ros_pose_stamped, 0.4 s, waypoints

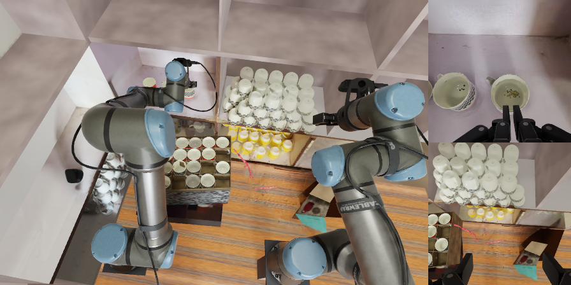R 376 -370 408, 46 -1 -89, 0 -100 1, 88. L 762 171 119, 55 0 -84, 0 -100 0, 8. Camera -102 -25 1056, 51 3 -86, 7 -100 1
right_pose: {position: {x: 0.3759, y: -0.3699, z: 0.4079}, orientation: {x: 0.971, y: 0.003, z: 0.238, w: 0.007}}
right_gripper: {position: 0.0876}
left_pose: {position: {x: 0.7623, y: 0.1711, z: 0.1186}, orientation: {x: 0.958, y: -0.002, z: 0.285, w: 0.001}}
left_gripper: {position: 0.0083}

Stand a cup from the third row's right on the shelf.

left_pose: {position: {x: 0.6821, y: 0.1776, z: 0.2097}, orientation: {x: 0.958, y: 0.005, z: 0.286, w: -0.001}}
left_gripper: {position: 0.0087}
